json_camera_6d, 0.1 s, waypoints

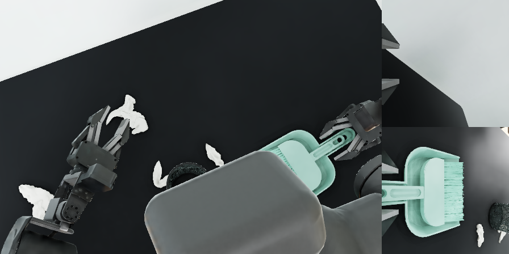R 314 41 1133, -59 54 60, -51 -83 23, 49. L -156 -17 1037, 38 -84 39, 77 52 37, 41. Camera 1128, 0 -27 -96
{"right": {"position": [0.314, 0.041, 1.133], "rotation": [-0.619, 0.169, -0.767, -0.513, -0.826, 0.233], "gripper": 0.049}, "left": {"position": [-0.156, -0.017, 1.037], "rotation": [0.511, -0.154, -0.845, 0.769, 0.522, 0.369], "gripper": 0.041}}

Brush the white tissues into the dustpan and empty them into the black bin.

{"right": {"position": [0.318, 0.037, 1.132], "rotation": [-0.620, 0.168, -0.766, -0.513, -0.826, 0.233], "gripper": 0.048}, "left": {"position": [-0.156, -0.016, 1.038], "rotation": [0.512, -0.153, -0.845, 0.768, 0.523, 0.370], "gripper": 0.040}}
